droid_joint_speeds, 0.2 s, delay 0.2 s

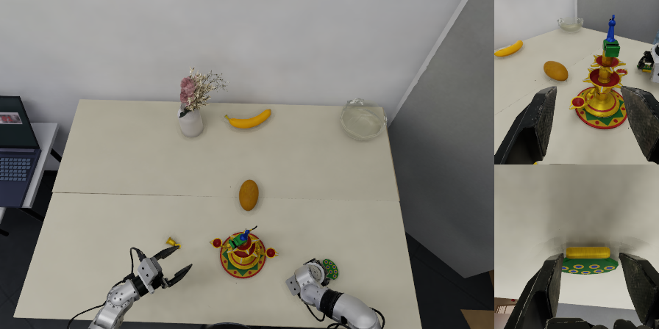R joints -64 -66 87 -17 -33 40 71, 270 -247 15, 23 -41 -88, 88 48 0, 46. L joints 27 87 18 -26 -76 -8 -31, 262 148 200, 63 -76 -17, -77 -64 0, 54. Camera 72 -42 1107, 46 3 -89, 3 -100 -2

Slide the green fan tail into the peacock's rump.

[0.00, -0.01, 0.01, 0.01, 0.02, -0.02, -0.03, 1.00, 0.00, 0.00, 0.00, 0.00, 0.00, 0.00, 0.00, 0.33]
